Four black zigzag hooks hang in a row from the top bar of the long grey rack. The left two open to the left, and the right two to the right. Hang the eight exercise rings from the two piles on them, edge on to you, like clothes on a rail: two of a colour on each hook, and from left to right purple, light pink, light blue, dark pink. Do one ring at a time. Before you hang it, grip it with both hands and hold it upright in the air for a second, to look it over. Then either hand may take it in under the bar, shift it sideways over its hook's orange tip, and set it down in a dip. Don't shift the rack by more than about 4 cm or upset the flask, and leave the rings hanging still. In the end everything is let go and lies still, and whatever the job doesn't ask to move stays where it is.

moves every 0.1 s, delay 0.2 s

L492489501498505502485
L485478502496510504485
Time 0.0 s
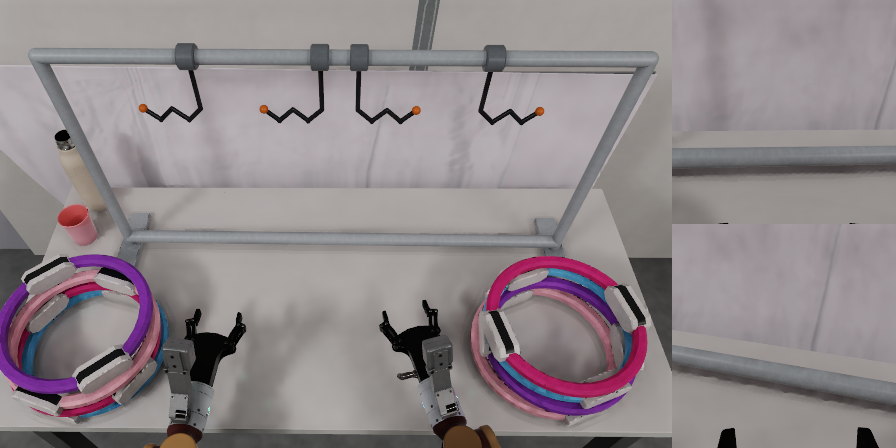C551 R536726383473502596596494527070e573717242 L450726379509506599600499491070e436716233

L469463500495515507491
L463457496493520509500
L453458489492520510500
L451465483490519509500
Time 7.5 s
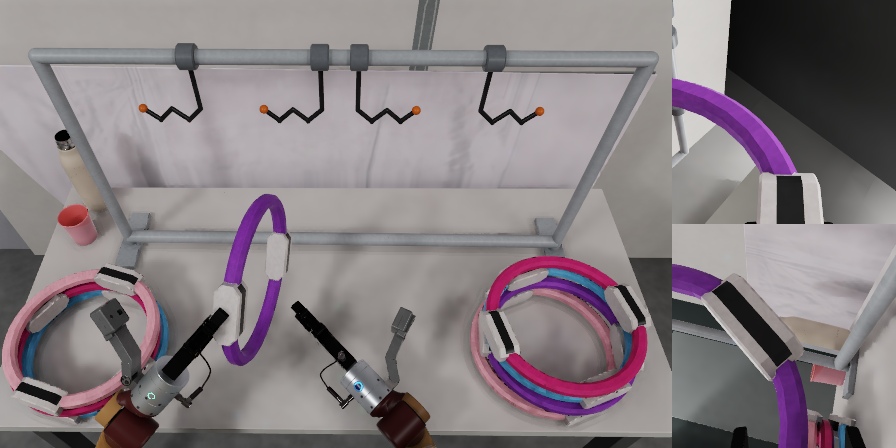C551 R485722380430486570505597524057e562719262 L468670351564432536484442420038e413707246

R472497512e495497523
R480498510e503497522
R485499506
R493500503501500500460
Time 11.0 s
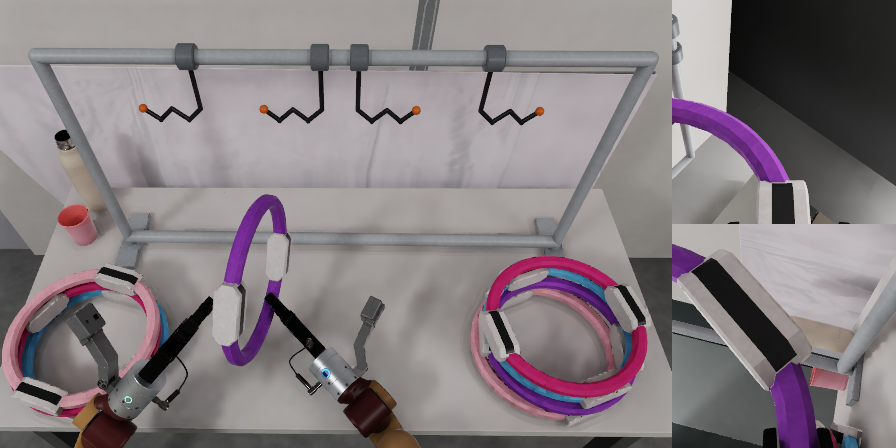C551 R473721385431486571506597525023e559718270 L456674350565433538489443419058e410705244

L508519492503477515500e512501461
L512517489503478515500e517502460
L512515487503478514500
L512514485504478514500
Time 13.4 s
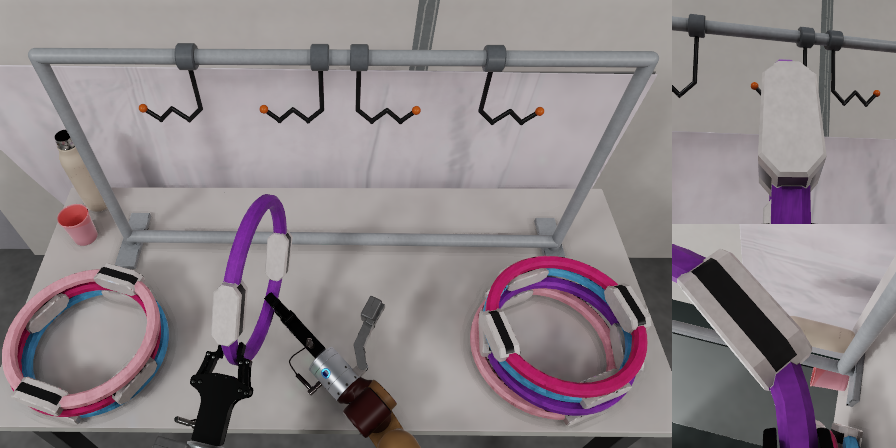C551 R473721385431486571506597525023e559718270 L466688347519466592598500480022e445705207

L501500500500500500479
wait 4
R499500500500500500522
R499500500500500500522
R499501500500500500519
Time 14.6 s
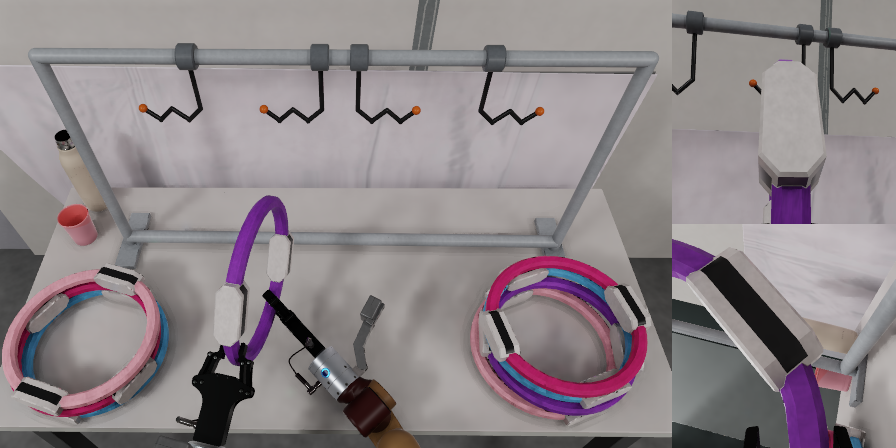C551 R472720385431485571505597525043e559718270 L467689347519467592598500480022e445705207

R513502492500500500513 L499499499
R526503485500500500513
R547503480500500497509 L490501510498499500490
R560500478500500494500e549498471 L481501520497497500490e488508514
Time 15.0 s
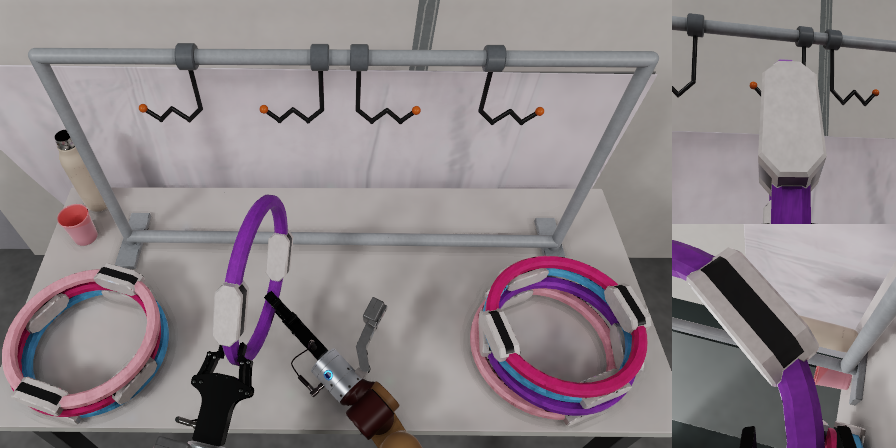C551 R477721382431485571505597525054e564718267 L467689347519466592598500480022e444706208

R567495483501502488500e555492473 L469499532496495501490e485513524
R565490486502502484500 L461500540494495501490
R565483489504502480500 L456498543494494501490
R566483490504502477500 L456496543495494501490
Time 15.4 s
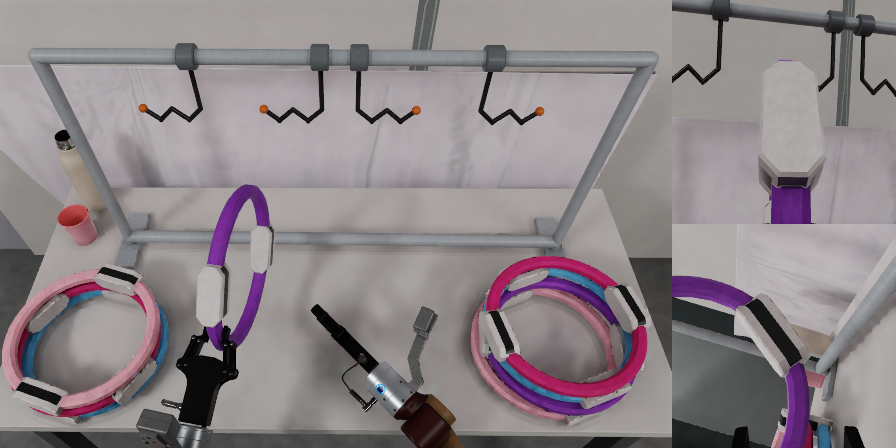C551 R502719376430494571520594527056e583715258 L455690358514473595599498485022e440710215

R566481491504502475500 L456495542495494501490
R565481491504503474500 L455493542494494501490
R565481490504503473500e542467482 L455490542493494501490
R565484489503503471500e539463481 L455487542494494501490
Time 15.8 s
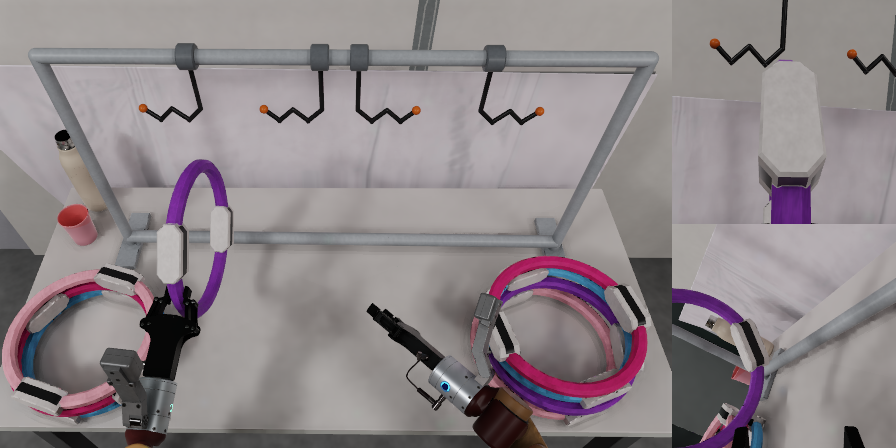C551 R529712374434513574551580532056e603705251 L437689375506482598600497493022e434714231

R564486489503504470500 L457482542494495501490
R562488488503504470500 L459479543493496501490
R559493487502504470500 L468467543495498502490
R558496487501504469500 L476460542496499502490
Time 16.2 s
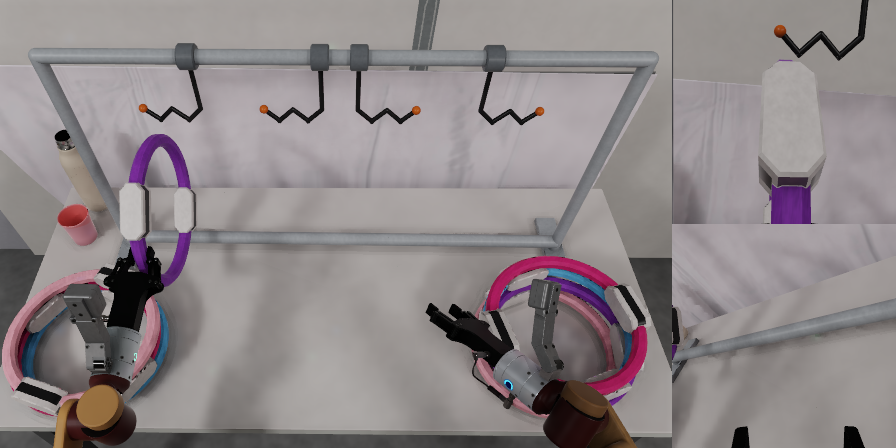C551 R555706371448533579581550532056e617690245 L419684391500493600600497500022e426714249

R549498488500503474500 L486460535497501502490
R540498490499503479500 L492465528498502501490
R528500492499502485500 L495474520498501501490
R519499494500501490500 L496481514
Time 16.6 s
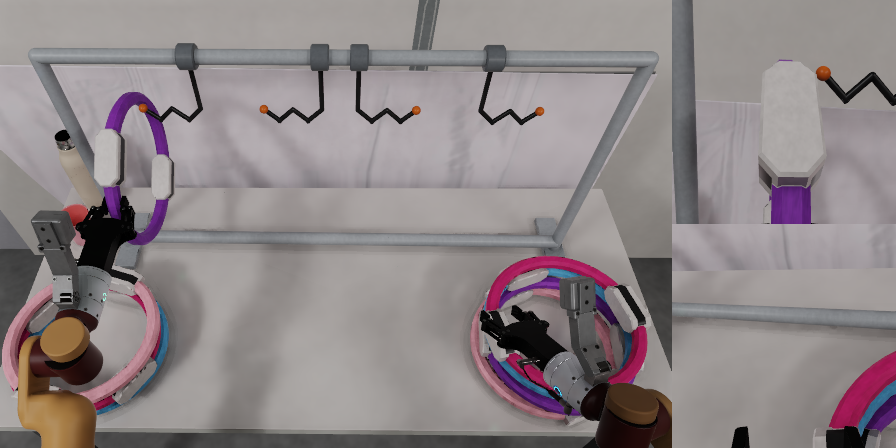C551 R576704367468547582595515528056e624678239 L412669405501499600600499499022e419709267

R508500496499501495500 L498491507
R502500498 L498498502
L498501500
L498501500
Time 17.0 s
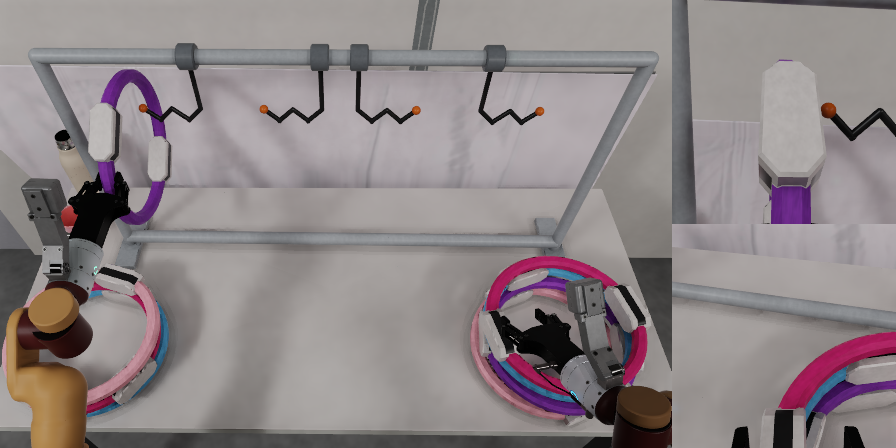C551 R581704366474550582596507527056e625675237 L412664409501499600600499499022e417706273

L498501500
L498501500
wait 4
R495508502500501499500 L511500499
R491516505500502497500 L523500498
R488516505500502497500 L541500497
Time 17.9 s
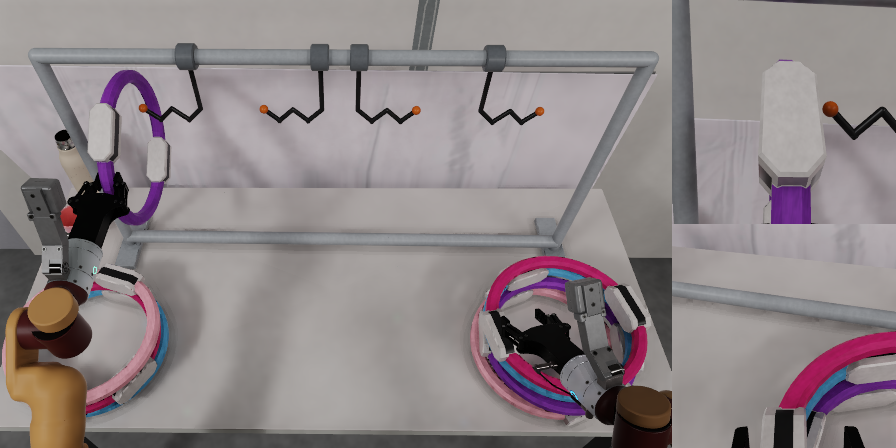C551 R581705367475550583597506526056e625675238 L412665409500500600600500500022e418707274

R489511504500502497500 L548499497
R493504502 L552498498
R497499502 L551497498
R500498502 L538506498
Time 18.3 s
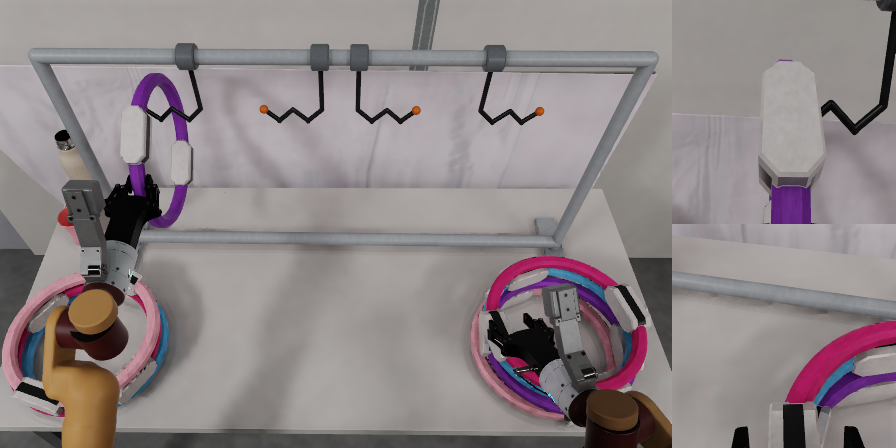C551 R577710368479552583597502523056e626675241 L428665408500501600600500500022e424710275

L526516499
L511520500
L506520500
L502513500
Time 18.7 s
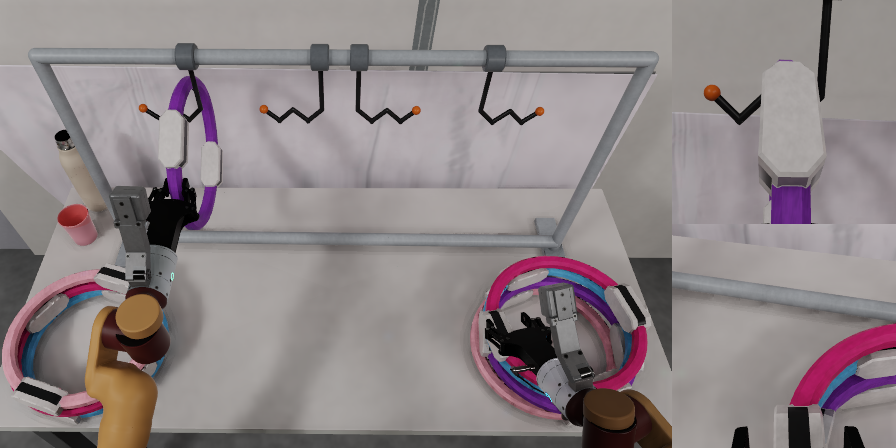C551 R577710368479551583597502523056e626675242 L440670409501500600600500499022e429712275

L503510500
L502506500
L501505500
L500504500
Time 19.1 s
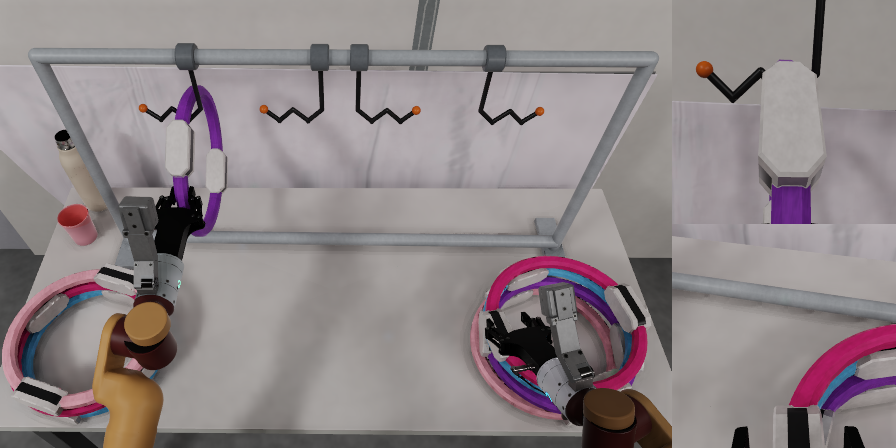C551 R577710368479551583597502523056e626675242 L440673409501499600600500499022e430713273

L500504500
L500503500
L500503500
L500503500
L500503500
L500502500
L500502500
L500502500
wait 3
R500513502497502498508 L499501500500500501515
R499526504495503496508 L499501500500500501515
R497529505496501498506 L500500500500500500512
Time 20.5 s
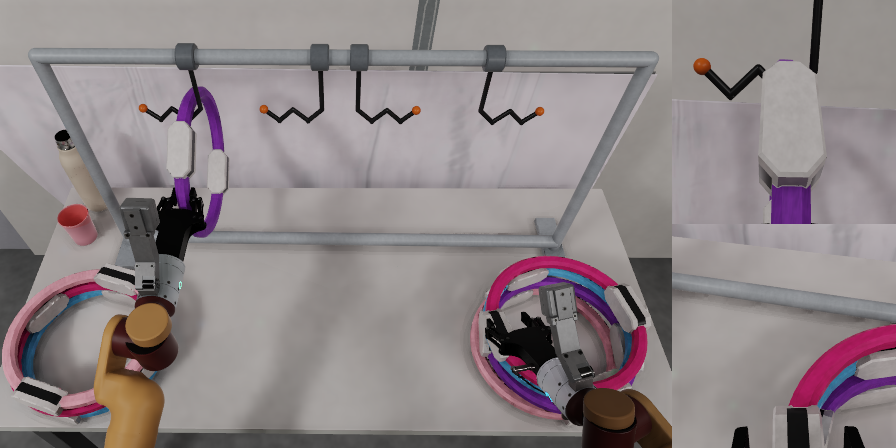C551 R577712368481553583598501521058e626676243 L440674408501500600600500499023e430714272

R497526506 L502495500
R498520504 L502495500
R498514502 L502496500
R499506501500500500460 L501497490
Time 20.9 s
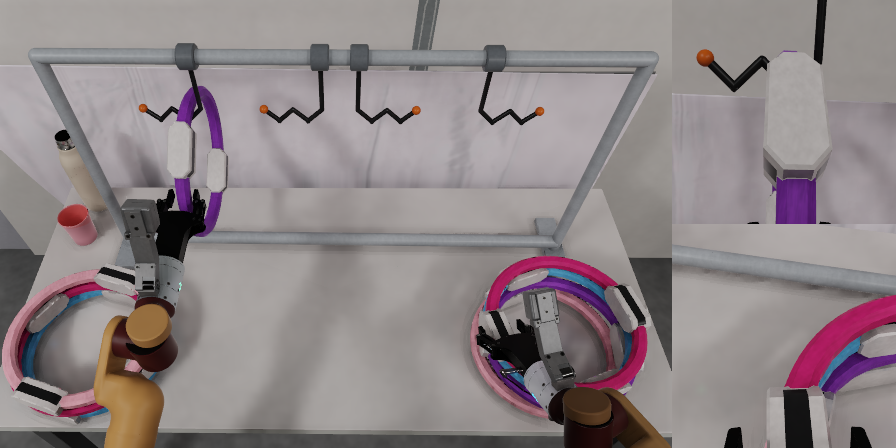C551 R577723370484556581598499520063e626678247 L440675408501500600600500499035e430714271

R499502501500500500460 L500498480
R499500500500500500460 L497502469
R499500500500500500463 L496502463
R499500500500500500463 L497502467500500501521
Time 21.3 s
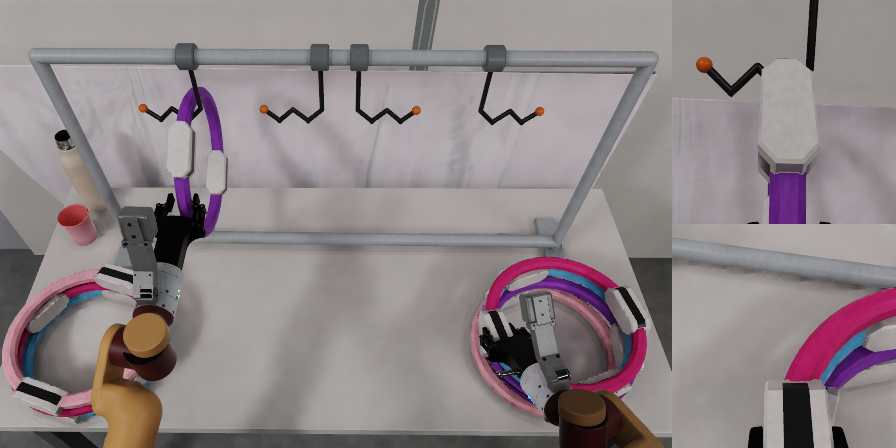C551 R577724371484556581598499520038e625679248 L440673401501499600600500499035e429715266

R499500500500500500463 L497502474500500501521
R500500499 L498502487499500500513
R500500499 L499501496
R500500500
